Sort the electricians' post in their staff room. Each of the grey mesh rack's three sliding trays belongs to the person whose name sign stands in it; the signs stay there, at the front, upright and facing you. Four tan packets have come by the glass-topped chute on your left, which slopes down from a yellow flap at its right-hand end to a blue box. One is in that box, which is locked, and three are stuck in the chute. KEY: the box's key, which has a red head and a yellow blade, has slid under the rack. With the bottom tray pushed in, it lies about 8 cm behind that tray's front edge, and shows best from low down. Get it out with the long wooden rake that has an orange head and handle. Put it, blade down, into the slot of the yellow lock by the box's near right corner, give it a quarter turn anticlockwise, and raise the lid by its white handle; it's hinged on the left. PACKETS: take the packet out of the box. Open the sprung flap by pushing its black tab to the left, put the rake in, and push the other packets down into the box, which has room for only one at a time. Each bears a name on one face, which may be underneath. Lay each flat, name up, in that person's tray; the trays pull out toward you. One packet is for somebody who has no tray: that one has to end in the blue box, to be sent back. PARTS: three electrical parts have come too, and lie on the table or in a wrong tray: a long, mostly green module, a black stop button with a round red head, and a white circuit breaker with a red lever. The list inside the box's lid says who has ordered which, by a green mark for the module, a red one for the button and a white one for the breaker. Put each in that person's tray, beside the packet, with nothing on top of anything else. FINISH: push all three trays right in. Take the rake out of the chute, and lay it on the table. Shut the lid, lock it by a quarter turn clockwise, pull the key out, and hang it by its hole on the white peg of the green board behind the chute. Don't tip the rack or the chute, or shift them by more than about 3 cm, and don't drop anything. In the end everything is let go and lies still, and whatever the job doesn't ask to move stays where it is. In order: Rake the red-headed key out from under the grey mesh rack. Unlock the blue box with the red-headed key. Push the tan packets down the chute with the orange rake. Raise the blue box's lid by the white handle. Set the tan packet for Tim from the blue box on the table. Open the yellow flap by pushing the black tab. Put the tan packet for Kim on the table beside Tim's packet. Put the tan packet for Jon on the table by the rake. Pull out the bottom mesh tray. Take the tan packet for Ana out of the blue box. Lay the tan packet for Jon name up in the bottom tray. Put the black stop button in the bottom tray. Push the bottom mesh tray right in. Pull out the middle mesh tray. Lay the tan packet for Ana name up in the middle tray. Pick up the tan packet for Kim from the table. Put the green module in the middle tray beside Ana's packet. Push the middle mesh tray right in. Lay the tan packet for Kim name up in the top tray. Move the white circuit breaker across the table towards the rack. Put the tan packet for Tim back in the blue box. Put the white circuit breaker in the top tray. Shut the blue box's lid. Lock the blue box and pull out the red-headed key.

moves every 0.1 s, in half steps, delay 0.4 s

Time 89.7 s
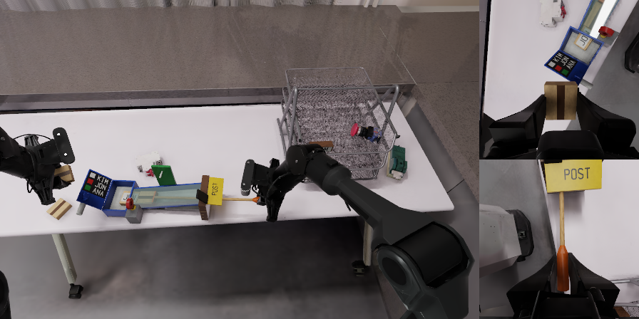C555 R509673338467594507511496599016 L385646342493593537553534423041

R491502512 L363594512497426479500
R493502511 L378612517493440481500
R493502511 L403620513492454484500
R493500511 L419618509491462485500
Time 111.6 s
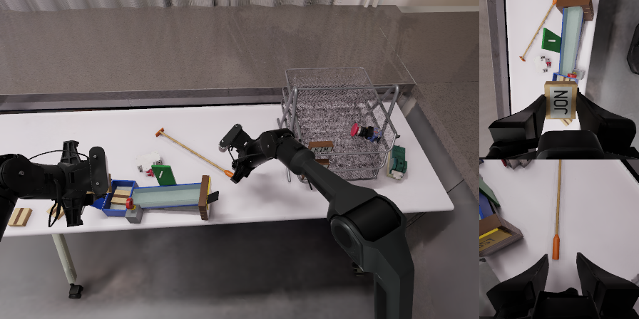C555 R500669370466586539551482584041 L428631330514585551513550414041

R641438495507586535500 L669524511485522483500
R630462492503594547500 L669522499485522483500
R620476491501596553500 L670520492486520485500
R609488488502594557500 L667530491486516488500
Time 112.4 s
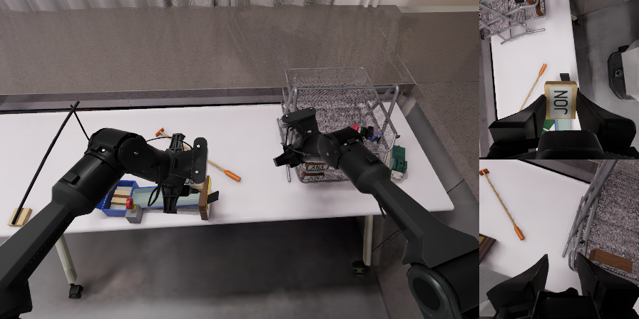C555 R538650362486581558597499525041 L481639333538588528493533406041

R591512469505594560500 L557614573491482512500
R588520468507594559500 L532612574495480515500
R588530468509592558500 L520604569497480514500
R592546482516590558500 L512588551498484513500
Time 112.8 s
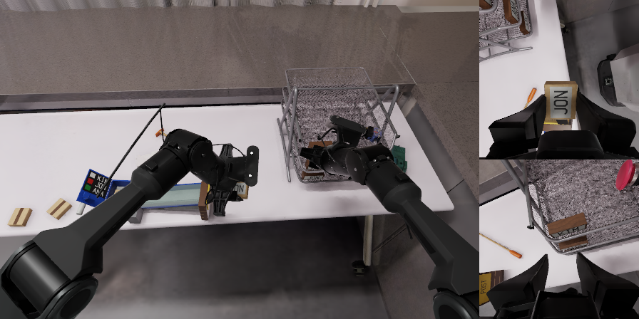C555 R553652356493580560591530470041 L501655336535592516491521403041

R595560495521588555500 L507576540499488510500
R589566517529574545500 L503554524501492506500
R582566532534560533500 L503538517504494502500
R572564543537540520491 L505518513508496498500
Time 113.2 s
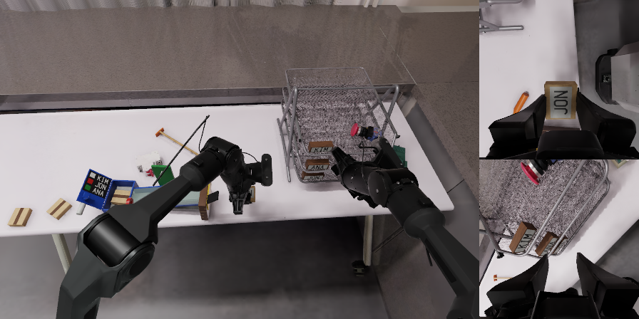C555 R567657348500578562548554431041 L504679346523597511498512401041

R566566544535528512491 L504510511509498495500
R555560537534516506495 L506502510509498495500
R545552532533510501500 L506498510509500495500
R531540525532504502500 L507494508507500496500
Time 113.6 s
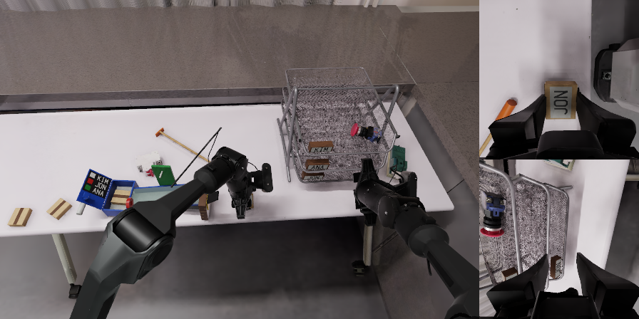C555 R580668349509570570504570429037 L503692347518598509501509400041

R526530520529502501500 L506494506505500497500
R519518517527502502500 L503494505
R511510514524498502500 L503494505
R506500515521496499500 L503494505505500497519
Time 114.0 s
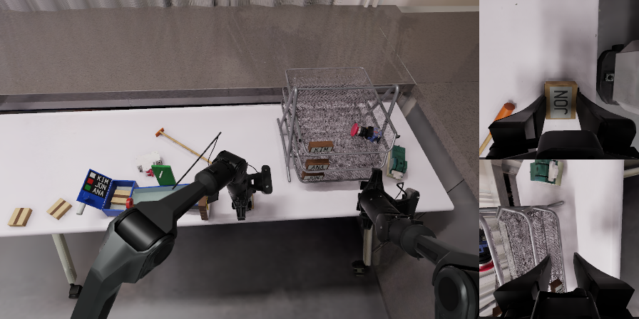C555 R587679352514561578493580440032 L504694348519598511502511401042

R503492517515496498500 L505494504505500497519
R502490515511496496500 L504490502503500498511
R501492513509496495500 L502490496
R501492513509496495500 L501492495
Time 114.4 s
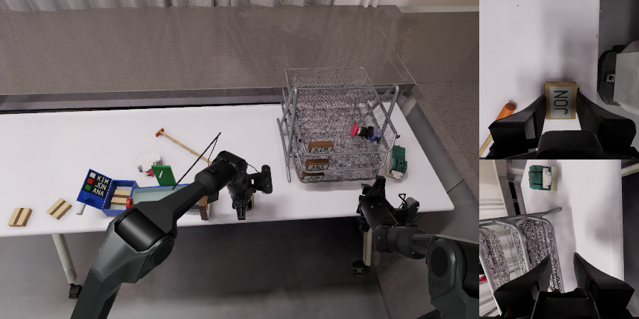C555 R590682353515553583489585448032 L504694349519598511502511401048

R501492513509496495500 L502492496
R500492512509494495500 L502492496
R500492512509494495500 L501492497
R500492512509496495500 L502492499
R500494507505496497500 L500492500
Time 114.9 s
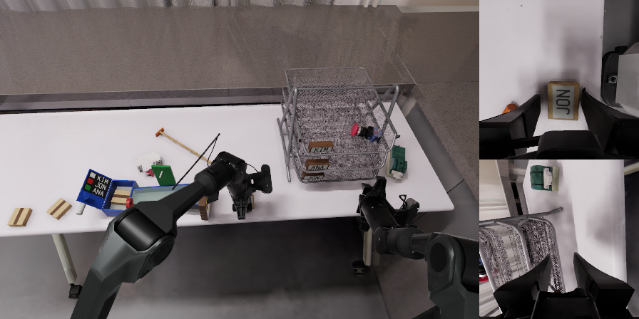C555 R590682353515553584488585449032 L504694349520597513502513401059

R500496504 L499494503
L499494503
L500492504
L500494504
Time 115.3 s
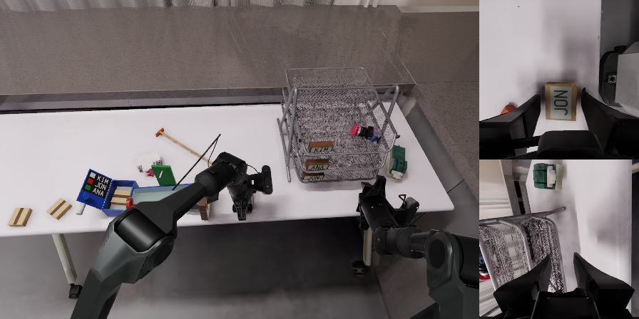C555 R590681354514549586490587451032 L504694348520597512502512401059

L500494504
L500494504
L500496504
L500496504
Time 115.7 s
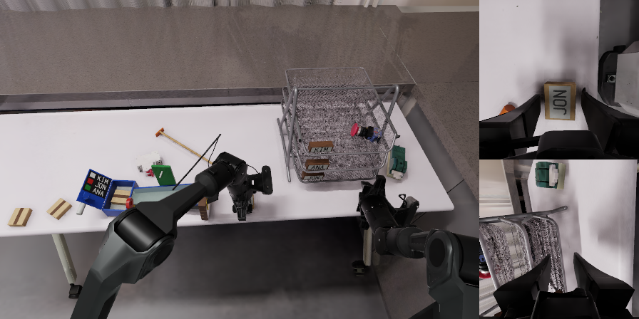C555 R590681355514549586491587452032 L504694349520597512502512401059

L500498504
L499498503
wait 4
R505500525502500499500 L495478496499500503500
R511500549505500497500 L491454489498500504500
R512508556 L479414480500502500500
R509514550 L473386474504504495500
R504518537 L461374463508508490500
R501520530499500498500 L455376452510510489500
R499512514 L443386448510510489500
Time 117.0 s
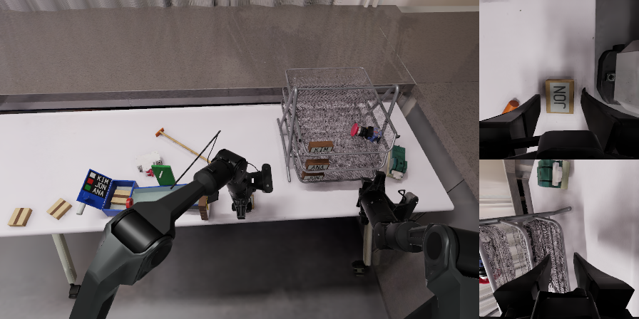C555 R591682361514548587491588453032 L503687347519597512501512401059

R498506504 L436392447512510488500
R496498500 L415412462513508495500
R496494500 L396428478515506498500
R496494500500500500495 L377458501515502505500
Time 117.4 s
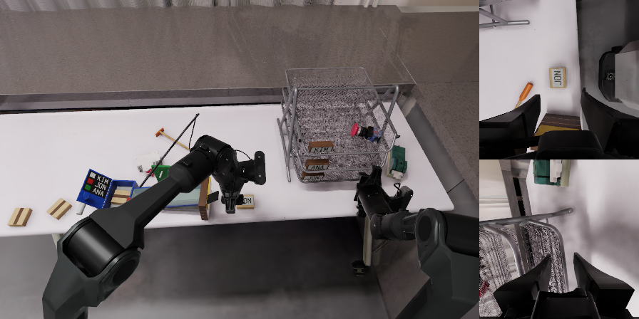C555 R592686366514549586491587452032 L497663342526595519497520402059

R497494499500500500495 L366482517513500511500
R497494499500500500492 L360506527509498518500
R497494499500500500492 L356520532506498522500
R499494498500500500492 L353528527504496526500
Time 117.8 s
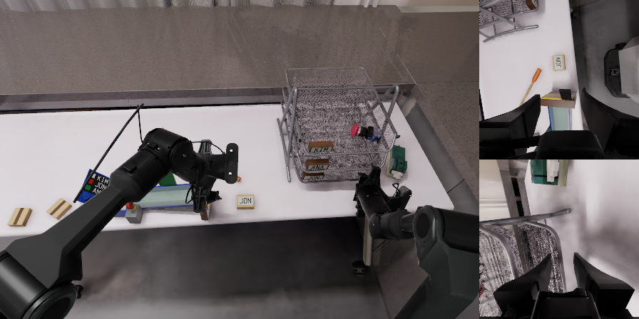C555 R592687366514549586491587452030 L480646337529591529494532405059

R499494498500500500492 L352532521501496525500
R500496500500500500492 L354542517495496524500
R500498500500500500493 L355554519493496523500
R499500498499500498495 L371584526482496517500
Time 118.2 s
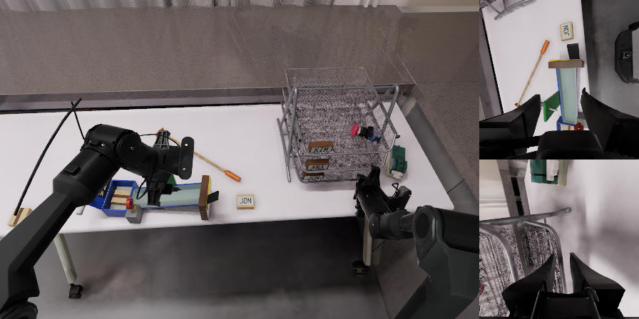C555 R592687366514549586491587452019 L455643341520591536492538408059

R499502498499500498495 L383606535477496512500
R499502498500500500495 L409630538470496504500
R499502498500500500495 L428640539468496498500
R500502500500500500506 L447630532473496493500
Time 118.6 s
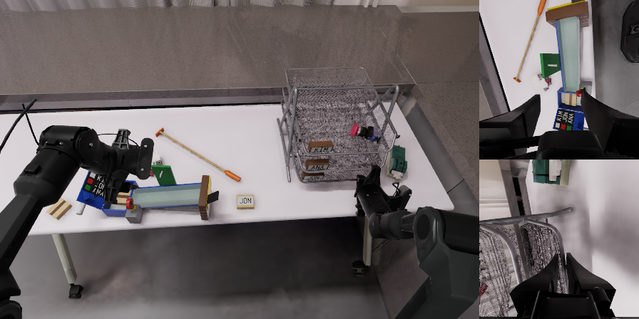C555 R592686366514548586491587452011 L431646343508593537491537408059

L457620526474496492500
L469604514478496490500
L475592505479496492500
L488566500484498493500
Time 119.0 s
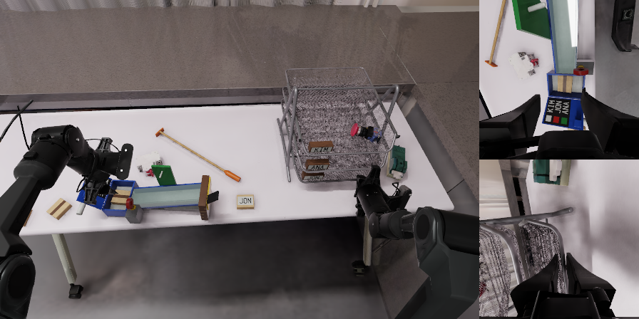C555 R592686366514548586492587452011 L416663348505597523493523403059

L497544499490498494500
L503530498492500495500
L505528497492500495500
L505528497492500495500
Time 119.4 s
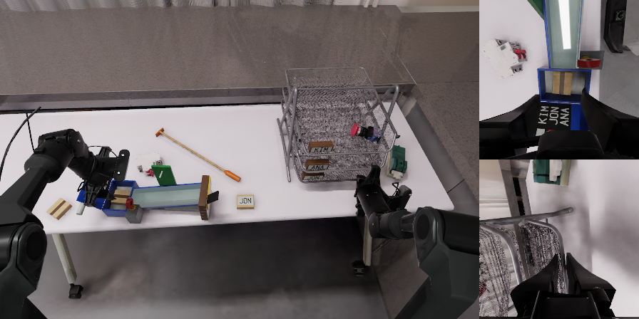C555 R592686366514548586492587452011 L411675350508599515495515401059

L505528497492498495500
L505522497493498497500
L502514496
L501506497
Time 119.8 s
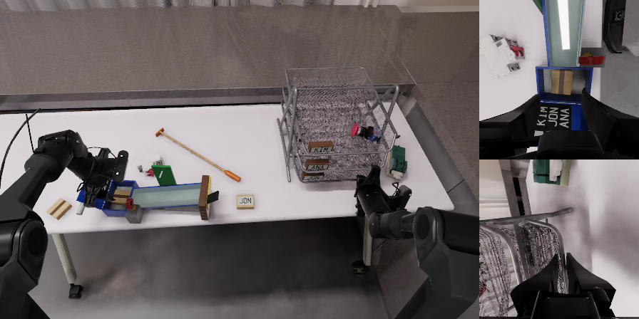C555 R592686366514548586492587452011 L411676350509599515495515401059

hold
hold
hold
R500510461496502500504 L504520502488506500500
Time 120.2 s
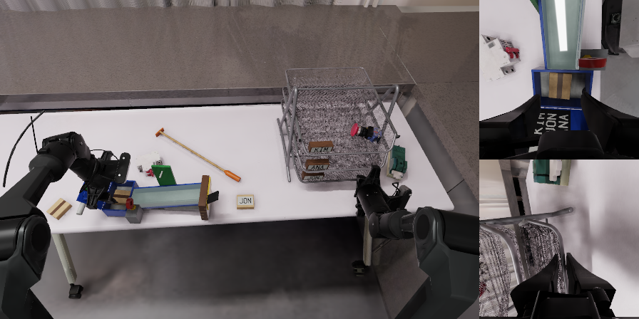C555 R592686366514548586492587452011 L411678350510599512495513401059

R498522422490504503500 L504538507478510499500
R500520402489506504500 L503552505478510499500
R501518400489506504500 L504558495482510501500
R503518403484506505500 L503550493489508502500
R504516405482508506500 L502542496497506502500
R505516406482510506500 L501522497
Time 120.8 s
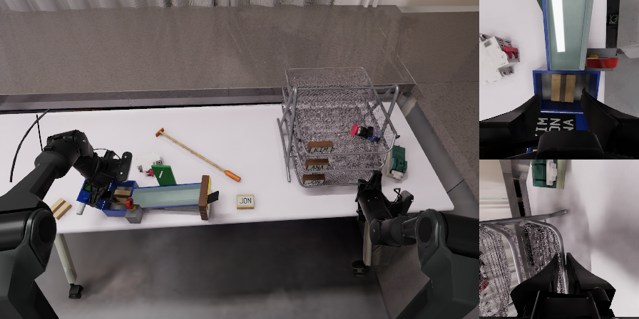C555 R592686358516548586491588452011 L411684352511599506494506400059

R506514408482510509500 L500512500
R509512413484510508500 L500506500
R510510419484512508500 L500504500
R510508436488512507500 L500504500
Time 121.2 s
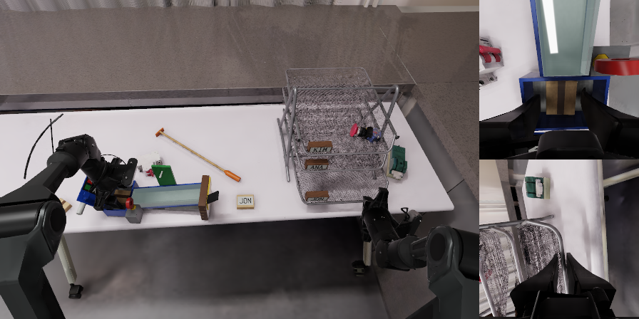C555 R592686344518553583490585448012 L412690351511599501493502400059

R512504451491512508500 L500504500
R511502472495510508500 L500504500501504502494
R512502488499510505500 L500504500501504502494
R511502498500508504500 L502504499498504501488
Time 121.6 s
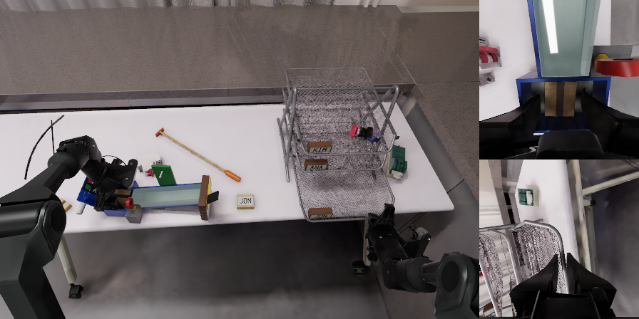C555 R592686331520558579489581443012 L412691351511599501493502400059

R509502499500508504500 L502502496498502501488
R509500499501508506520 L501498495498500501488
R509502499501508506520 L500494496498500501488
R509502499500506504512 L500496496497500499488
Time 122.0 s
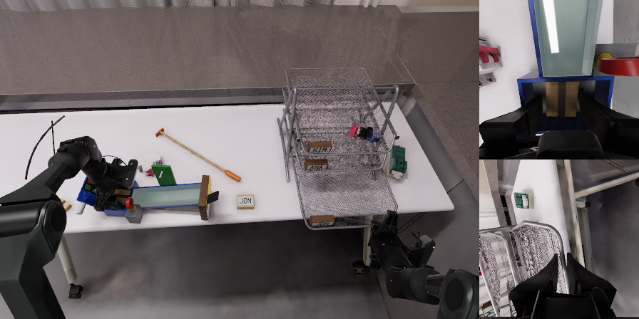C555 R593686328520560578488580441012 L411692352511599502491503400049

R506504499 L500496496497500499488
R504504500 L500496496497500499494
R500504500 L500496496500500500494
R500504500 L499496498500500500494
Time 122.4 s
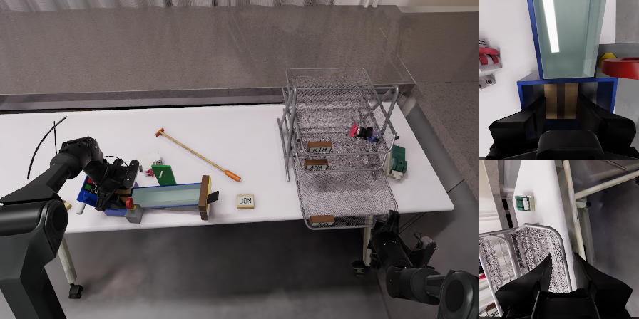C555 R594686328521559578484581443031 L412692352511599502491503401041

R498504501 L500496500500500500504
R498504501
R497504499
R497504499
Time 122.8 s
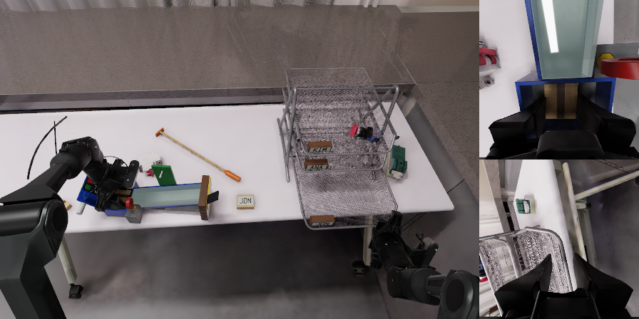C555 R594685328522559578483581443031 L412692351511599501490502400041

R497504499
R497504499
hold
hold
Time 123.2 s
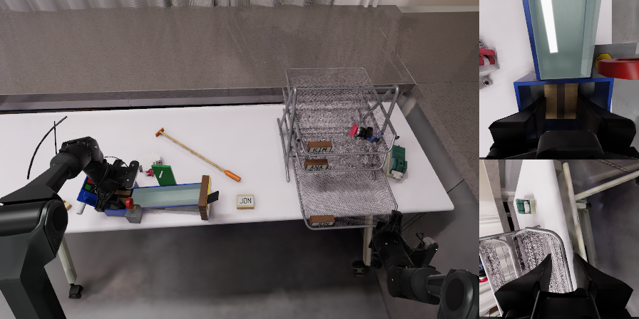C555 R594686328522559578483581443031 L412692351511599501490502400041

hold
hold
hold
R493490481
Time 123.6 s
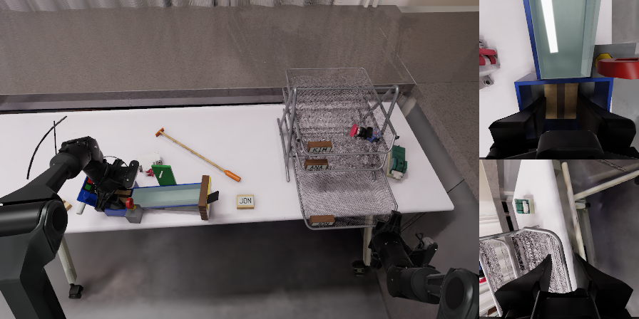C555 R594686328522560577483580443031 L412692351511599501490502400041

R486482462498498501500
R478466448496494498500
R473458444495492496500
R483452445494494485500
R493450446491496477500
R497450448490500476500
R496448454490502476500
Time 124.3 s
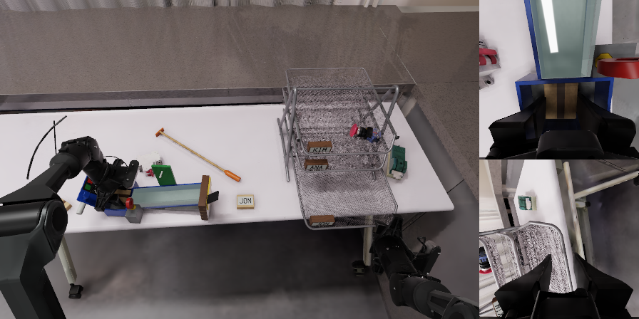C555 R591680323520559578488581442031 L412692351511599501490502401041

R494444455490502480500
R493442453491500482500
R480446454482486481500
R465450458471472478500
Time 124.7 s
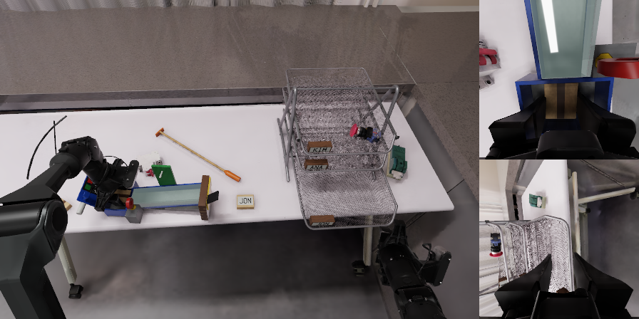C555 R589670315525558578501580440031 L412692351511599501490502401041

R449462489457448467500
R441474514449432458500
R435486543450418451537
R433498559450412448537
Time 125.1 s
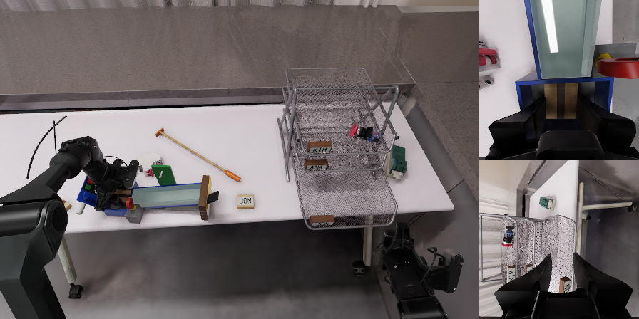C555 R585659309526558577514577437031 L412692351511599501490502401041

R428506566456408449522
R424512568461404454500
R417518568465400458500
R412520567469398463500
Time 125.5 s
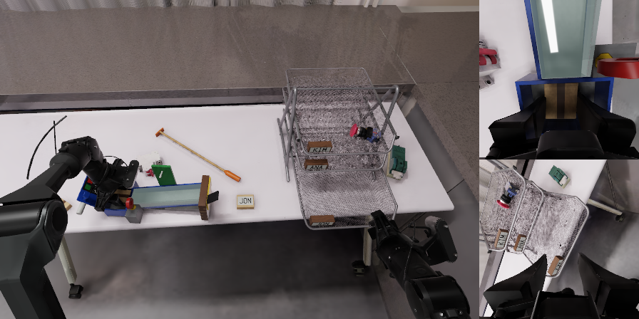C555 R574654314510572569557552437063 L412692351511599501490502401041

R404526566474396469500
R400530562479394473500
R395536558485392479500
R389540552488392484500
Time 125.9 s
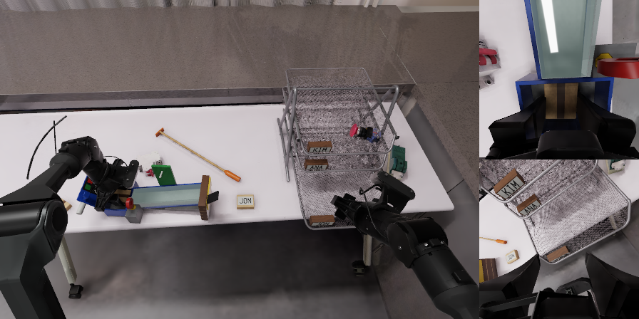C555 R560655327494584554593523473067 L412692351511599501490502401041

R383542546494392490500
R380544541499390494500
R378548533502390499500
R374550526505390504500
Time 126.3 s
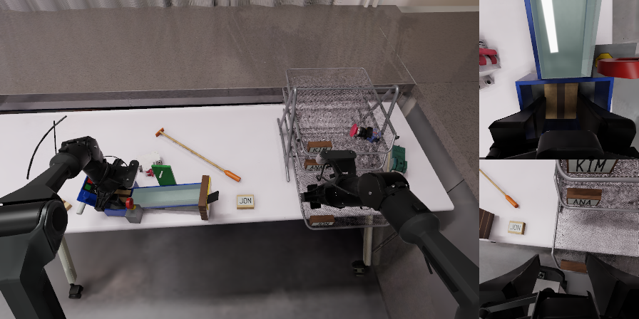C555 R544661339478590538594509532067 L412692351511599501490502401041

R376550515508396509500
R381546503509400515500
R399544486506414518500
R411540472502424520500
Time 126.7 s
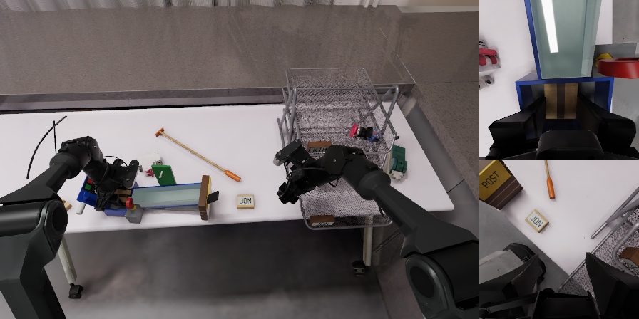C555 R525672349464591522558503582067 L412692351511599501490502401041

R440514466498452515500
R462486467494476513500
R477466469491492512500
R483460471490496511500
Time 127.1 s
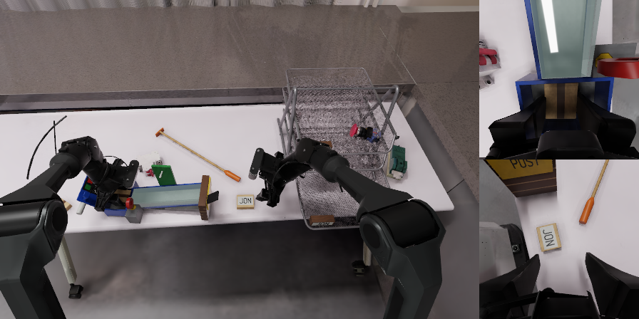C555 R510685353453588507511497599067 L412692351511599501490502401041

R484462470488498512500
R486462469488498512500
R488466472492498510500
R493472481494498506500
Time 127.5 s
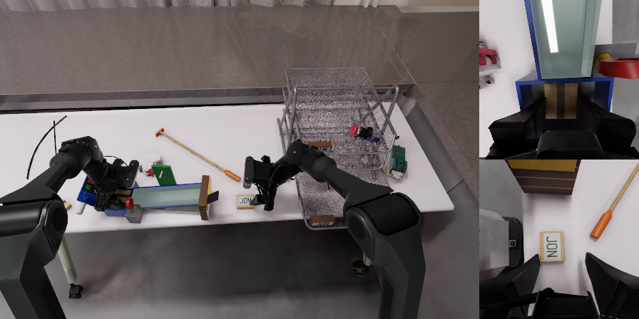C555 R506689352452587504500496600067 L412692351511599501490502401041

R498484485
R501496490
R500500496
hold
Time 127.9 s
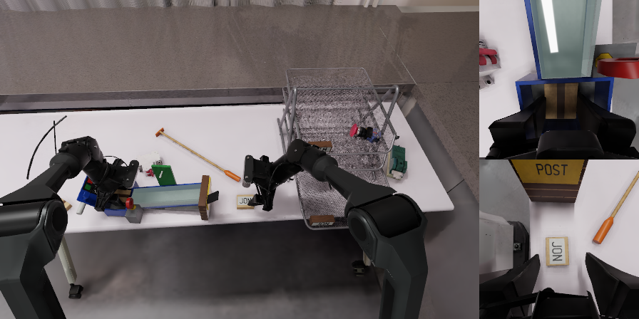C555 R504684349448585501500499600067 L412692351511599501490502401042

hold
hold
R495524499500498500494
R488548496499496498494
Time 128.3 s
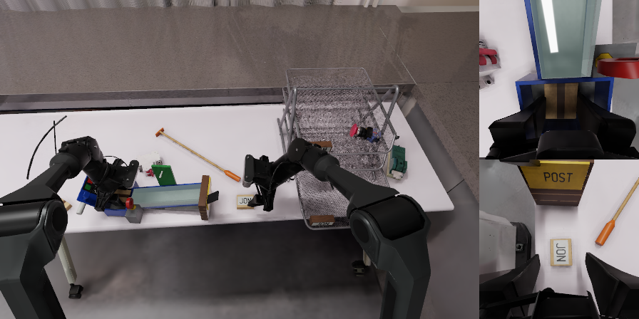C555 R504684348448585500499500600067 L412692351511599501490502401042

R485558498499498498495
R487564501
R488556503
R490548503
R493534504503496501500
R495522503
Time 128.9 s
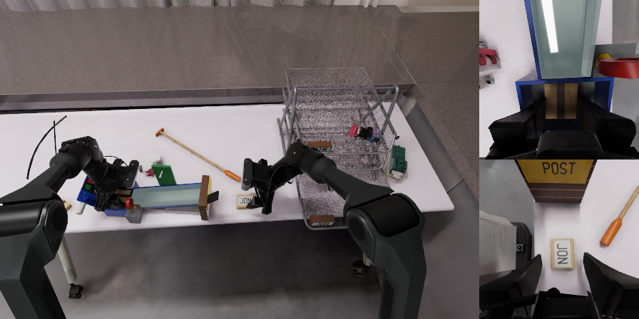C555 R503690348448585498499501600060 L412692351511599501490502401042

R497514502
R498512501
R498510501
R500510500
